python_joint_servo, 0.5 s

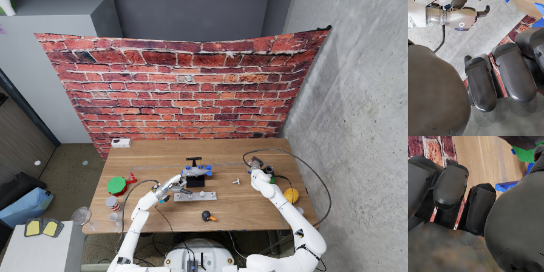R joints -25 -68 -38 -107 -69 9 45, 631 -397 185, 27 -75 -60, -96 -29 -6, 65, tips -75 -126 230, -70 -206 230, -30 -140 134, -6 -137 140, 10 -146 127. L joints 53 26 12 -96 -9 -22 -34, 480 20 268, -29 -93 -22, 96 -29 -4, 92, tips -73 119 218, -76 230 216, -28 154 120, -7 157 116, 12 162 110. Camera -71 -41 1339, 65 0 -76, -2 -100 -1
right.servo_j([-0.434, -1.184, -0.664, -1.875, -1.207, 0.158, 0.782])
right.gripper.move(0.065)
right.move_thumb(-0.075, -0.126, 0.230)
right.move_index(-0.070, -0.206, 0.230)
right.move_middle(-0.030, -0.140, 0.134)
right.move_ring(-0.006, -0.137, 0.140)
right.move_little(0.010, -0.146, 0.127)
left.servo_j([0.922, 0.460, 0.212, -1.679, -0.165, -0.376, -0.586])
left.gripper.move(0.092)
left.move_thumb(-0.073, 0.119, 0.218)
left.move_index(-0.076, 0.230, 0.216)
left.move_middle(-0.028, 0.154, 0.120)
left.move_ring(-0.007, 0.157, 0.116)
left.move_little(0.012, 0.162, 0.110)

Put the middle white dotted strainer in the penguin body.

right.servo_j([-0.458, -0.998, -0.644, -1.764, -1.047, 0.020, 0.772])
right.gripper.move(0.061)
right.move_thumb(-0.075, -0.127, 0.230)
right.move_middle(-0.030, -0.139, 0.134)
left.servo_j([0.916, 0.474, 0.207, -1.701, -0.112, -0.421, -0.566])
left.gripper.move(0.095)
left.move_middle(-0.028, 0.153, 0.120)
